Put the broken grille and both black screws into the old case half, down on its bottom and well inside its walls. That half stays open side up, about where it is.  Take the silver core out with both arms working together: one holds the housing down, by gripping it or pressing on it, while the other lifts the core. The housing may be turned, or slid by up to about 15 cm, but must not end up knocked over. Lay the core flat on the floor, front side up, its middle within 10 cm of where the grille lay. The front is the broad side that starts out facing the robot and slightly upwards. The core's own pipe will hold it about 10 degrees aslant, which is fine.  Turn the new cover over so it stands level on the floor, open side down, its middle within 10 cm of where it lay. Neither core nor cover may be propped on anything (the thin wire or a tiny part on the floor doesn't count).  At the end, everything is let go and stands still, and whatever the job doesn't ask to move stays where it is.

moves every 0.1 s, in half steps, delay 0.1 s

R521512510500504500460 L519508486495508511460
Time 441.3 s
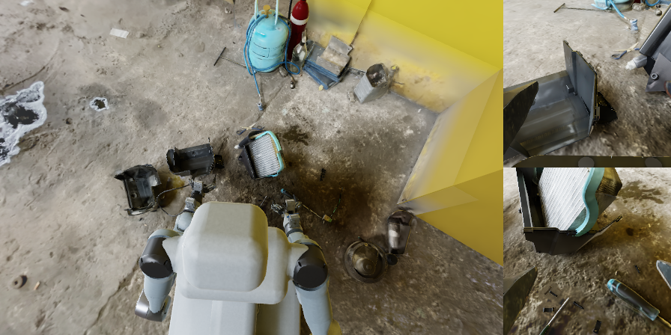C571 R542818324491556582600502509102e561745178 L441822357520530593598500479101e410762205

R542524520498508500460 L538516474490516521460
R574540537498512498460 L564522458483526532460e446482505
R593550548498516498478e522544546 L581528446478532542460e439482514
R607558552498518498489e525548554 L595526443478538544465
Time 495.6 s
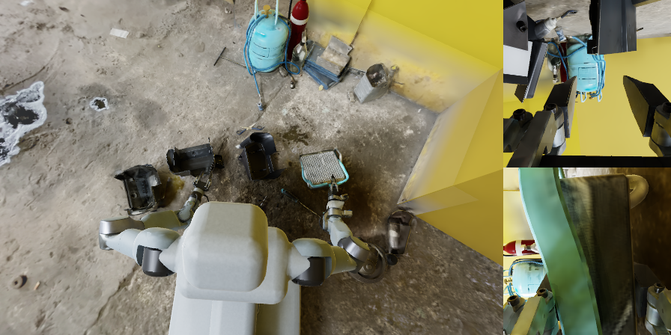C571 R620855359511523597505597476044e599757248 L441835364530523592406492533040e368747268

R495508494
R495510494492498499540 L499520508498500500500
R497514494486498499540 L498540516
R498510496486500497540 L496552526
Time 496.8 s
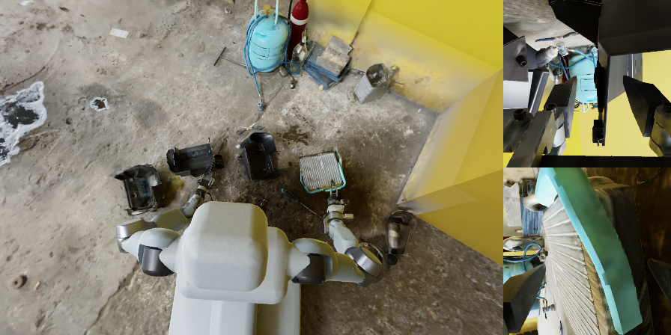C571 R618859348511539591508591460090e605750235 L443850371531524592406492534040e380759266

R492422459 L496502500
R488418479
R485434487e520454460 Le506508473
R487464495e503482470 L498500500500500502460e506508473
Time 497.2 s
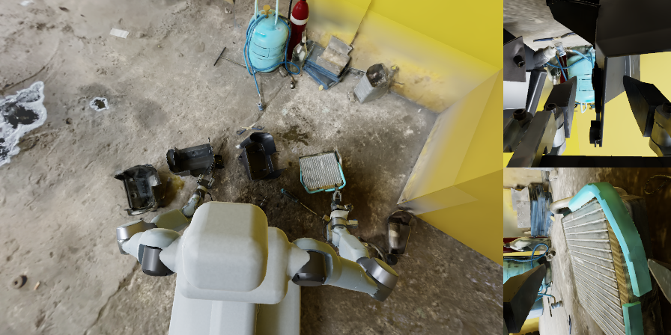C571 R618846340511539591509591460090e612739226 L443850371531524592406492533040e380760264

R496484500 L496502498498498500460
R498496504 L502500500500500500473
R498496504 L500498500500500500493
R498496504
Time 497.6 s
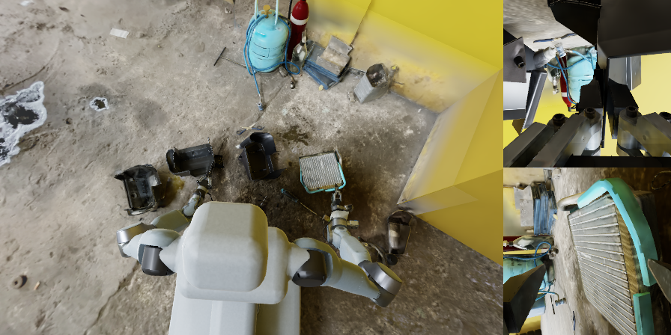C571 R617843339511539591508591460090e612737223 L443850371530524592406492533005e381760262

R498496504
hold
L500480500
L502460500
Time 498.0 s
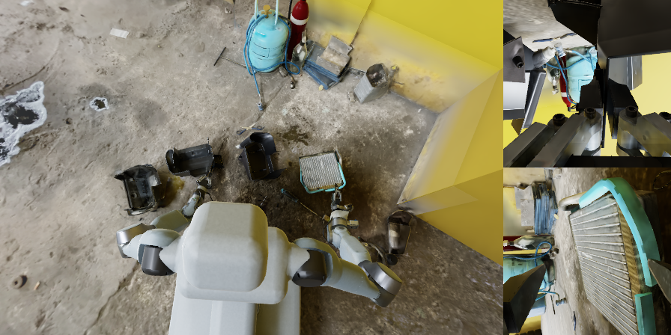C571 R617843339511539592508591460090e612737223 L442850370530525592406492533005e380760261

L502452502
L504452504e482486478
Re491508489 L504470502e492494481
Re491508489 L500486502
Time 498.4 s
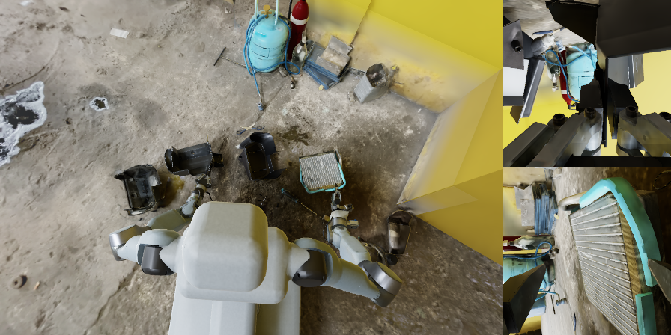C571 R617843340511539592509591461090e612737223 L443842370530525592406492533005e376757259

L498496502
L498496502
L498496502
hold
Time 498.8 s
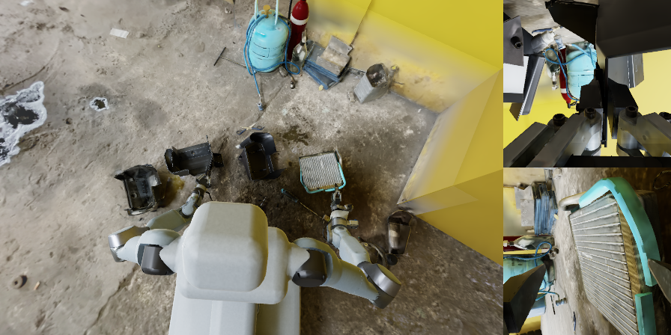C571 R617843339511539592508591460090e611738222 L443842370530525592406492533005e376757258

hold
hold
hold
hold
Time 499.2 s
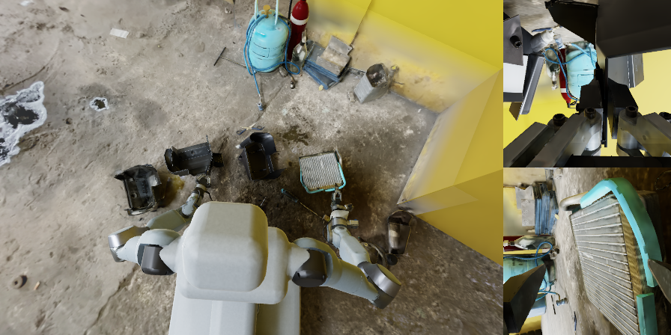C571 R617843340511538592508592461090e611738221 L443842370530525592406492533005e375756258

hold
L498480502497494486496
L496462502494490474496
L498436502492484459496
L500422502489480447496e484486453
L502414502489480443496e489488443
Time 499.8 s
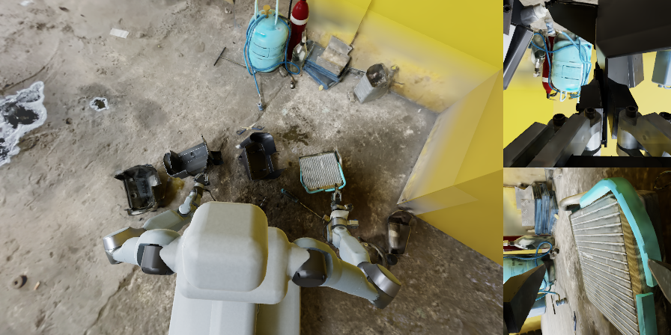C571 R617843340511539592508592461090e611738221 L441831371526524594404521521005e372753254

L498410502489478443496
L496410502489478443496
L502408502489478443496e497492448
L500410504489480443496e510502437
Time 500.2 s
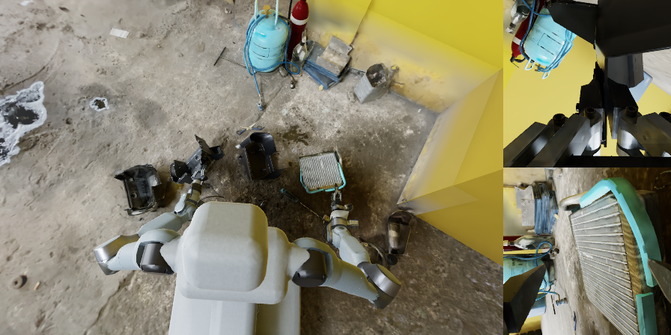C571 R617843340511539592508592461090e611738221 L439817372519524595417555503005e370751246

L496412504491478443496
L483422512491476443496
L479434514493478442496
L464450521495478442496e539522442
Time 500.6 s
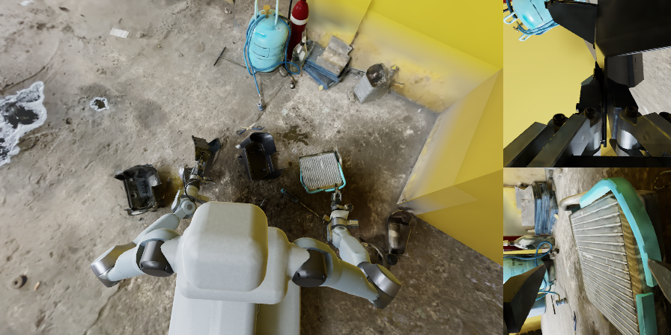C571 R617843340511539592508592461090e611738221 L436802373513526596448584485005e372751236

L454464524495478442496e551532441
L434480528495476442496
L427488535497476444496
L427506535499474444496
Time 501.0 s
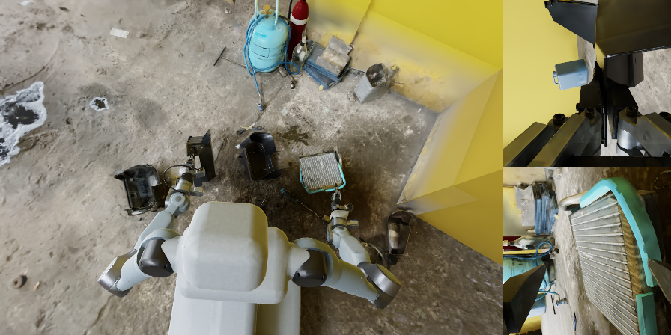C571 R617843340511539592508592461090e611738221 L426797378509526596491596475005e379755228

L433520530499474444496
L442536528499476444496
L446542527503476443496
L454558522503476443496
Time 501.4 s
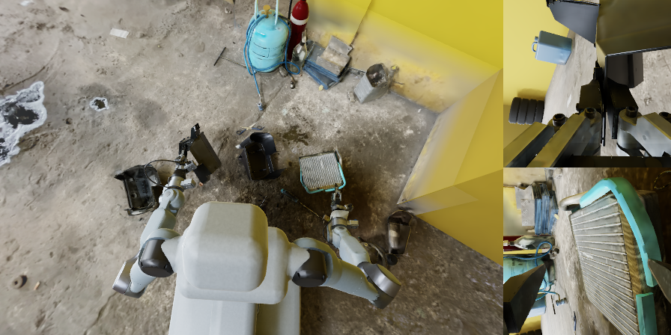C571 R617843340511539592508592461090e611738221 L414802384502525597535590476005e390762226

L460568520503476443496
L463574517503476442496
L463576517505474441496
L463576517505474443496
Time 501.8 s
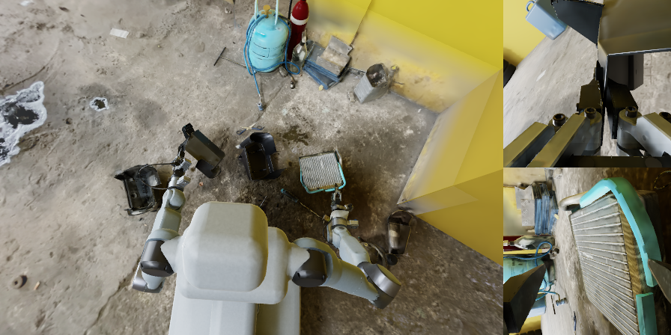C571 R617843340511539592508592461090e611738221 L405818388495524597576563489005e404771229

L465576517503476442496
L463574517503476442496e526518544
L463574517505476441496e517514549
L475568508504482457496
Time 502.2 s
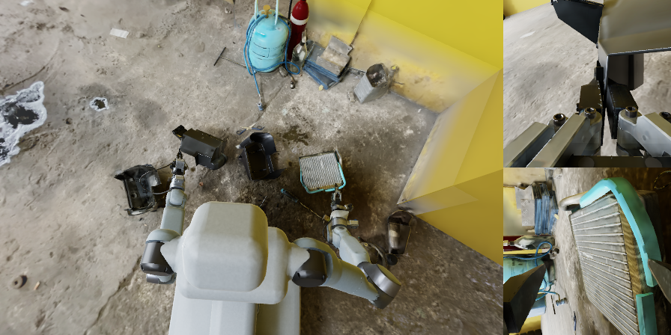C571 R617843340511539592508592461090e611738221 L398833391489525596597525505005e413775236

L484562498501486468496
L492556479500492482496
L495550466e482496500
L498554460e476494496
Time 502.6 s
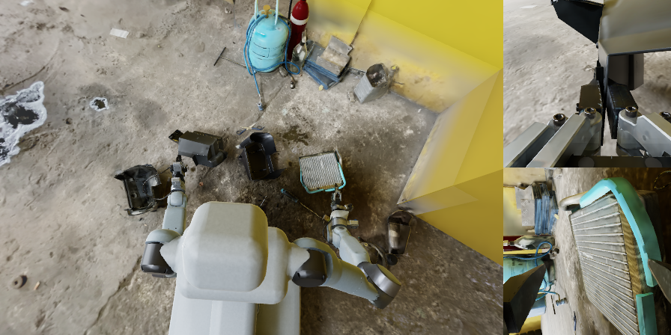C571 R617843340511539592508592461090e611738221 L395842389486526596599512511005e415777240

L502560458
L500572456
L500576458
L499574464e496502522
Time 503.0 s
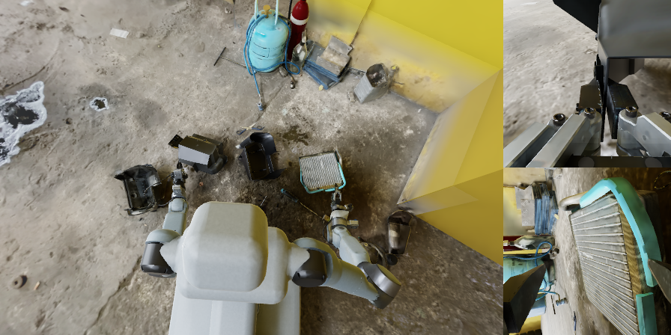C571 R617843340511539592508592461090e611738221 L394852382486524596599512511005e413776241

L499570470e493502531
L498560478
L498552482
L499532490
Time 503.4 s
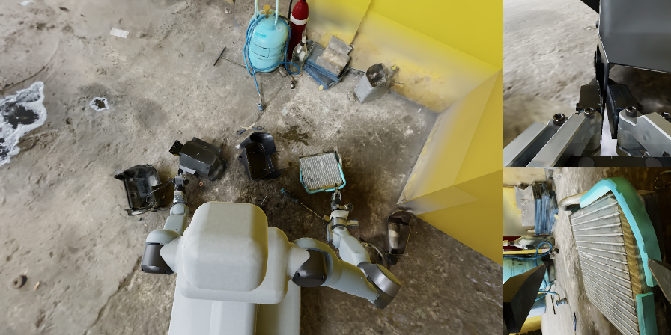C571 R617843340511539592508592461090e611738221 L393864378487525596599512511005e413777246

L503518492
L504508496
L504506496
L504508496
